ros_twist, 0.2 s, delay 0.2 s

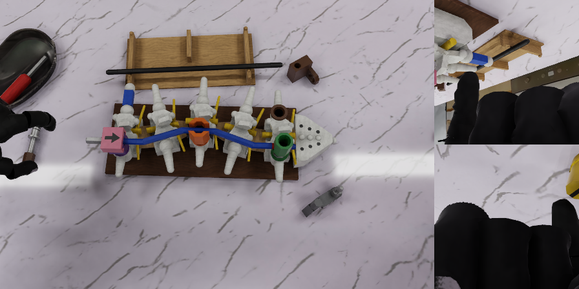R 407 -512 36, 15 14 -98, -72 69 -1, 24, tips -15 -125 207, -7 -154 200, -24 -125 103, -9 -127 94, 10 -120 89. L 373 286 124, -5 -52 -86, 92 -36 17, 48, tips -18 128 202, -8 182 195, -15 136 94, 0 135 82, 16 127 79. Camera 151 -2 700, 35 2 -93, 0 -100 -2

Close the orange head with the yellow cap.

right_twist: {linear: {x: -0.001, y: 0.001, z: -0.006}, angular: {x: 0.01, y: 0.01, z: 0.00}}
right_gripper: {position: 0.025}
right_thumb: {thumb_x: 0.000, thumb_y: 0.000, thumb_z: 0.000}
right_index: {index_x: 0.000, index_y: 0.000, index_z: 0.000}
right_middle: {middle_x: 0.000, middle_y: 0.000, middle_z: 0.000}
right_ring: {ring_x: 0.000, ring_y: 0.000, ring_z: 0.000}
right_little: {little_x: 0.000, little_y: 0.000, little_z: 0.000}
left_twist: {linear: {x: 0.000, y: 0.000, z: 0.000}, angular: {x: 0.00, y: 0.00, z: 0.00}}
left_gripper: {position: 0.050}
left_thumb: {thumb_x: 0.000, thumb_y: 0.000, thumb_z: 0.000}
left_index: {index_x: 0.000, index_y: 0.000, index_z: 0.000}
left_middle: {middle_x: 0.000, middle_y: 0.000, middle_z: 0.000}
left_ring: {ring_x: 0.000, ring_y: 0.000, ring_z: 0.000}
left_little: {little_x: 0.000, little_y: 0.000, little_z: 0.000}
